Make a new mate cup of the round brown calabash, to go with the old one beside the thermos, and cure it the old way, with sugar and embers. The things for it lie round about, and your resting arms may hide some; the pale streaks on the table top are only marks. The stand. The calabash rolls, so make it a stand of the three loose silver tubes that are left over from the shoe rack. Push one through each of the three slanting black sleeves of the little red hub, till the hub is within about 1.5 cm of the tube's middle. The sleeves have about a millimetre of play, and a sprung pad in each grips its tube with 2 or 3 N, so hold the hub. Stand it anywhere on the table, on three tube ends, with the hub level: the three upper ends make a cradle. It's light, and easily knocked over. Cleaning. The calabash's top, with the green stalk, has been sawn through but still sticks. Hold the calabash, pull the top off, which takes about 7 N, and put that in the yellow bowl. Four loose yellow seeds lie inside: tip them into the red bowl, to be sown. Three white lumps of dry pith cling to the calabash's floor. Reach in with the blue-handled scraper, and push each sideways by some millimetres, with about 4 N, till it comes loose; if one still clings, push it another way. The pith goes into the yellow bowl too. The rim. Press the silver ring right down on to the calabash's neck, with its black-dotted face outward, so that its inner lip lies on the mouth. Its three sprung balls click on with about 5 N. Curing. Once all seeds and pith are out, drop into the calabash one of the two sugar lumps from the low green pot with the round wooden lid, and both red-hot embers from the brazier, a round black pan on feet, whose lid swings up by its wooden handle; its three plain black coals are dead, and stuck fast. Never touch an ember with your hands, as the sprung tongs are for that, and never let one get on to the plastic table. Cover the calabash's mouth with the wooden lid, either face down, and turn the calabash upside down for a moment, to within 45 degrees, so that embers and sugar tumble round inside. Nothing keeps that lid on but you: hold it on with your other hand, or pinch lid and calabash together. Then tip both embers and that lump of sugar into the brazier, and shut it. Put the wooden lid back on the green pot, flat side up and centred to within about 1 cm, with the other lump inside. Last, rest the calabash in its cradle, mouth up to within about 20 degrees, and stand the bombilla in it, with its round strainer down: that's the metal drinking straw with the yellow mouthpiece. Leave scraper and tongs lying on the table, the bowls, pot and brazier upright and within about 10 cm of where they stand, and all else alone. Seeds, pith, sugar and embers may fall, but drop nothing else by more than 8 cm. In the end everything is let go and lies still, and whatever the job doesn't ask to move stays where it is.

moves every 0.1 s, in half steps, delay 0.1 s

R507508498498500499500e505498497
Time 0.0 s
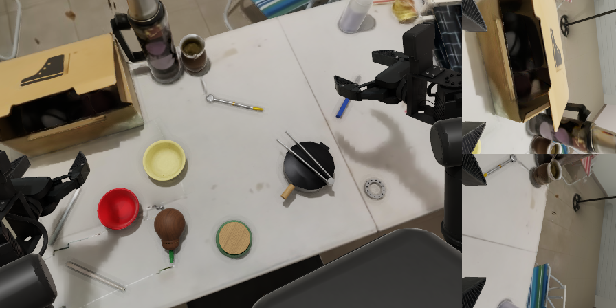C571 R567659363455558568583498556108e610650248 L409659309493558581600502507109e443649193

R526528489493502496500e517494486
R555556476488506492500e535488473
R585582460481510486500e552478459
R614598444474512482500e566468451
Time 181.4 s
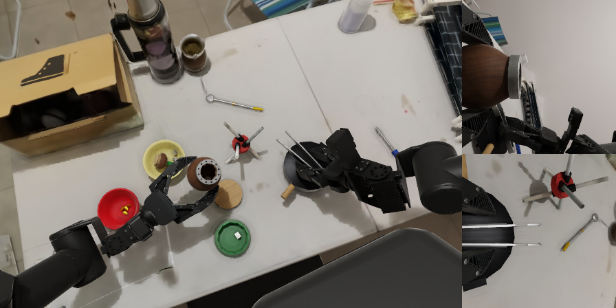C571 R548699317457577547574500568044e638592286 L489676303578497562560530426080e415621226

R501504498500500500485
R501504496498498499494
R501504496
R501504496
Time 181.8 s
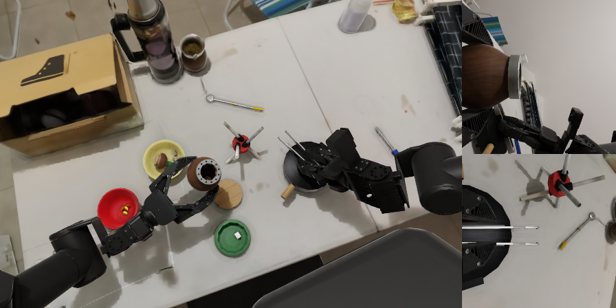C571 R547699318456576548574500567029e639592286 L489676303578497562560530426080e415621226

R501504496
R501470496
R501434496
R496442507
R492472512
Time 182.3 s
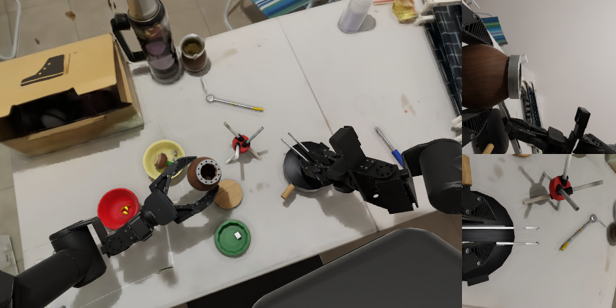C571 R548693316457578546573500568028e642590282 L489676303578497562560530426080e415621226

R496494505
R497496503
R497496503
R497496503
R497496503
R498496501
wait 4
R512500529500502500500
R527500556500504500500
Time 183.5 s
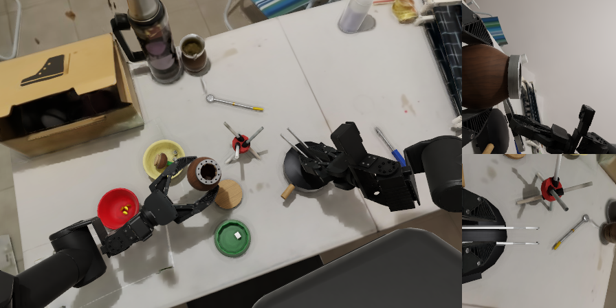C571 R548691318456577546573501568028e643589281 L489676303578497562560530426080e415621226

R537498573502508501500
R537500573502508501500
R536502571502506499500
R536502571502506499500
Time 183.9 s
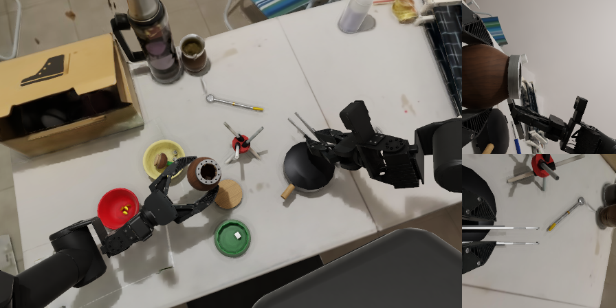C571 R554691332458577548576501565028e644587280 L489676303578497562560530426080e415621226

R536506571500506500500
R538510571501506498500
R536510571502506499500
R530512567
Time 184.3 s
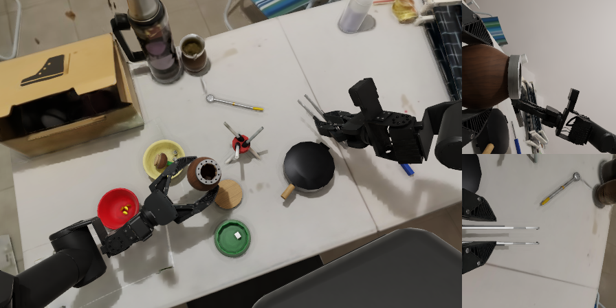C571 R560693343460577550578501562028e643587281 L489676303578497562560530426080e415621226

R535516566500506500500
R535518566501506498500
R533518566501506498500
R533520564
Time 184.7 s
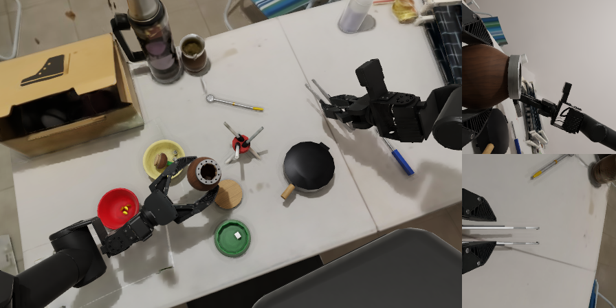C571 R567695357462577551580501560028e640587285 L489676303578497562560530426080e415621226

R533520564500504500500
R535530560501506498500
R531536553
R524534540501504498500
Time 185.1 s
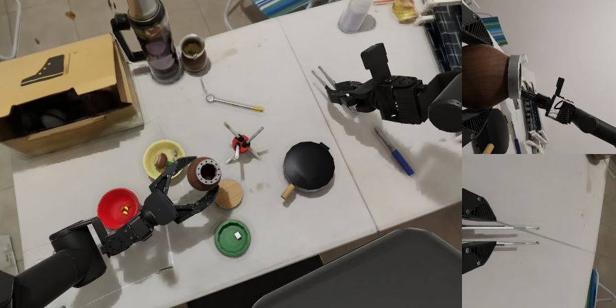C571 R573700369463577553582500557028e636588290 L489676303578497562560530426080e415621226

R519534526
R511534514
R508534507
R507526506
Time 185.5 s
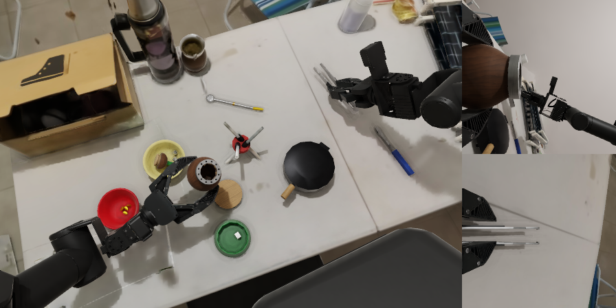C571 R575706375464576554583500556028e631591294 L489676303578497562560530426080e415621226

R507518504
R504516501
R502518501
R501518498
